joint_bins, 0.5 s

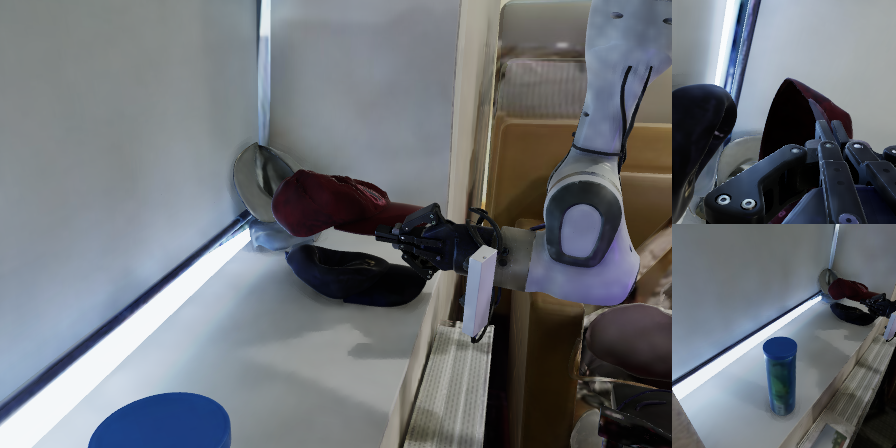R joints -52 33 5 -140 134 94 -103, 528 -284 147, 100 -3 6, -5 27 96, 4. Camera 313 509 420, 33 -89 -30, -94 -35 0

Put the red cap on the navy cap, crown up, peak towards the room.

128 128 128 128 128 128 128 1
